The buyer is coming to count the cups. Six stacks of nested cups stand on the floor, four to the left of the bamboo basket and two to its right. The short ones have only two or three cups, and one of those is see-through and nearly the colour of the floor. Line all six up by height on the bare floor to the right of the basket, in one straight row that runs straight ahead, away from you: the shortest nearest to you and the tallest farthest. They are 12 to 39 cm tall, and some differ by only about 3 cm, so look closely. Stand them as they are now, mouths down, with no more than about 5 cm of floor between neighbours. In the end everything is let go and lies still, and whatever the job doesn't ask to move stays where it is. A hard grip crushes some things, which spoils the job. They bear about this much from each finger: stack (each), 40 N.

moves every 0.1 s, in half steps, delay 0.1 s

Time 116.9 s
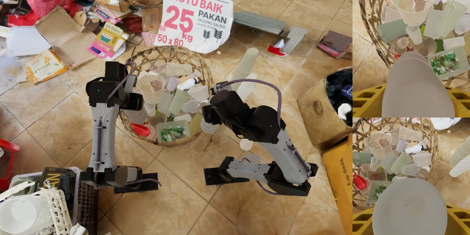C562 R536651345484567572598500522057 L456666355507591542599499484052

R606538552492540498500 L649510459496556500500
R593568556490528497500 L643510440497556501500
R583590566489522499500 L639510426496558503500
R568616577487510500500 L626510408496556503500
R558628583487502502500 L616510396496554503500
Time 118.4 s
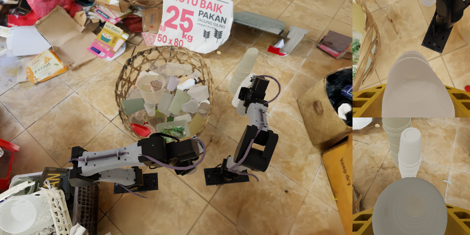C562 R595709398525567570595497469057 L509694304539590519547498412052

R527660539491486509500 L460678481501484507500
R516652525491486509500 L457680484500484509500
R500618513494486508500 L452680484500484509500
R493590510494488508500 L448680486502486510500
R486556501496490507500 L452662493502486510500
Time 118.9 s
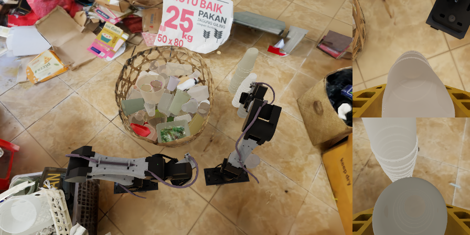C562 R603735407524569568595497470057 L505729299539590520551497414052

R485534499498490508500 L451650499502488513500
R485518499499490506500 L464610504502490513500
R485516499499490506500 L469580506503492515500
R488516498499490506500 L476548507503494511500
R488516498499492506500 L474532507504494509500
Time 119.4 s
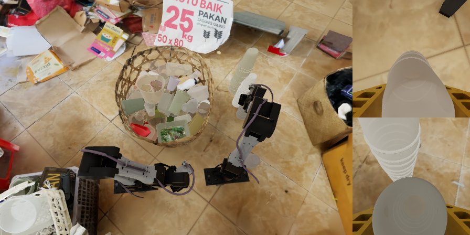C562 R603739408522570568596497471057 L504750297538590521554497416052

R488528498500492504500 L469524506502494508500
R490538497500494504500 L469524506502496508500
R492542494 L469522506502496508500
R491542486495498504500 L472522506502496508500
R493526487496500503526 L477532506502496508500
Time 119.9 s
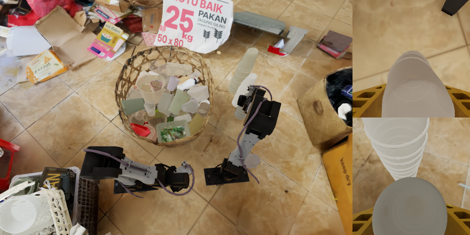C562 R602743409519569569597499474057 L502751298536591522555498417052

R495512488497500501526 L486538504
R495510488497500501515 L488536501
R495510488 L488528501
R495510488 L491514500501500503532
R495510488 L491504500499500502532
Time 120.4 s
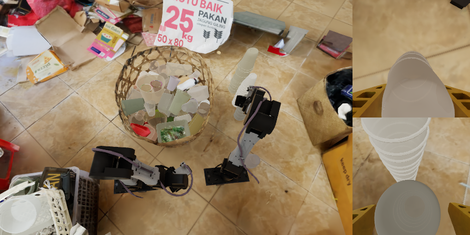C562 R602744409519569570597500475081 L501757298534591524557500418059

R495510488 L492504498499502502516
R496508491 L495502497
R498502495 L495502497
L496500498
L496500498
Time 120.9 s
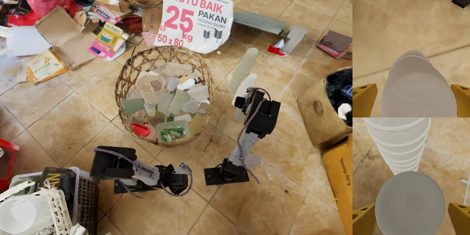C562 R602745407518571568597500475081 L500757298534591524557501418083

hold
hold
hold
hold
hold
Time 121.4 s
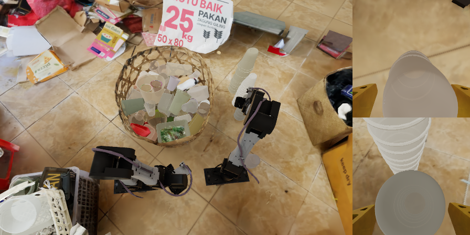C562 R602745407518571568597500475081 L500757299534591524557501418083

hold
R499482497 L498492495
R498468495 L498482495
R498432487 L502450492
R496400482 L508422489
R494394481503498499500 L523384490498498487500
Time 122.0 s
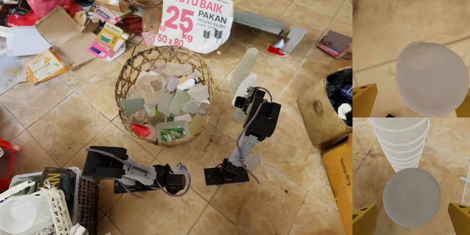C562 R601741405517572567597500475081 L494755298527593524555505417083

R493404483 L532362492498494483500
R472432463497490501500 L510352515497484485511
R453448443493484501500 L491350534496476486511
R426460413486476501513 L471348555496468486506
R407474390480470503513 L460348563496464486500
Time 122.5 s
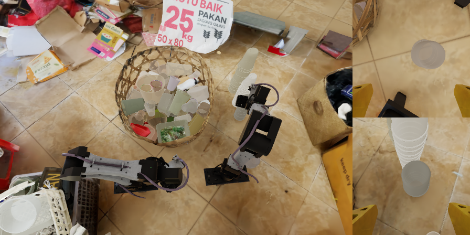C562 R595726394514576564598500478085 L489730300524594525562505421093

R398480380478466502507 L457362568499466488500
R392480384481462501500 L458376571501470489500
R392484384482458500500 L461398581506476489500
R394488380483458498500 L462414589506480492500
R391490381484454496500 L457424597508486493500
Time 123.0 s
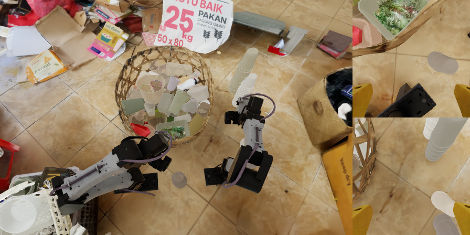C562 R575722366500586550600500499093 L476705316520592532585500447093

R393490382486452497500 L455428607507492495500
R392492393487450495500 L446428619510498494500
R390494403489450494500 L441426632513502493500
R397494421491458495500 L440430627515508492500
R409498432491468495500 L442434619518512491500
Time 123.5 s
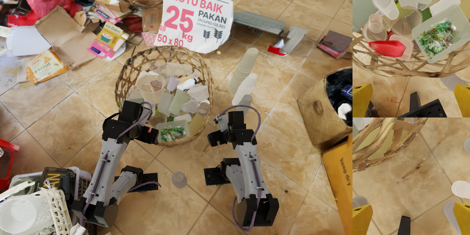C562 R549719342483590539592500540093 L461693340514591538594499466093

R422500438493476496500 L459448589517516493500
R427500441497480496500 L476454567516516495500
R433504438503482499500 L494466542514514496500
R438508433504482502500 L500474530511508497500
R440524430507484504500 L502478522509506496500
